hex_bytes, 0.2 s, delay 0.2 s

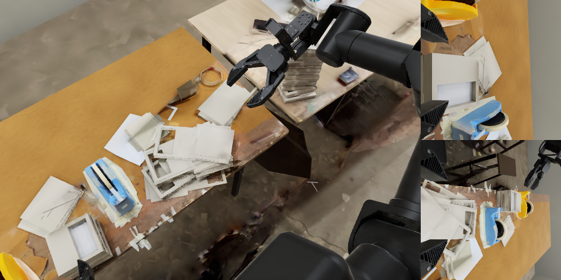R 70 696 525, -69 55 -47, -55 1 83, 83. L -351 809 85, -42 56 71, 86 -1 51, 84. Camera 948, 0 88 48, 100 0 0

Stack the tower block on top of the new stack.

80080080080080080037E7E67FA779800800800385
